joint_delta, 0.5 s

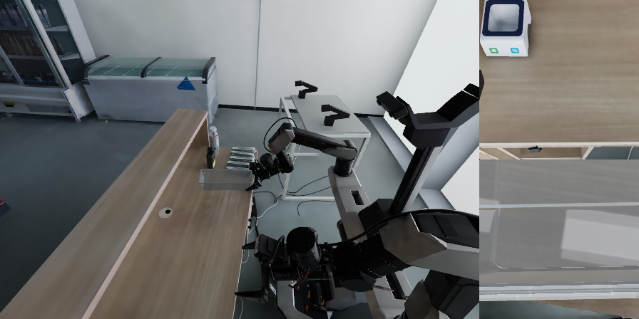R joints 0 158 -44 -88 5 -4, 470 -317 16, 83 10 -55, 12 -99 0, 103. L joints -7 97 -39 -41 4 -1, 438 296 327, 91 -4 -42, -5 -100 0, 106. Camera 422 538 864, 8 -78 -62, -99 -11 0

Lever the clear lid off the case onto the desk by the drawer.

R561499498505436537467 L500586450476400670486
